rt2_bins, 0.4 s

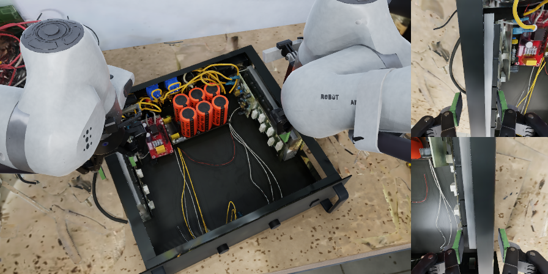R 553 -224 105, 0 1 -100, 25 -97 -1, 54. L 537 139 112, -1 0 -100, 25 -97 0, 53. Camera 204 30 771, 48 -9 -87, -19 -98 0

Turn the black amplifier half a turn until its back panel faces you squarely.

0 128 128 128 128 128 128 98 128 128 128 128 128 128 98
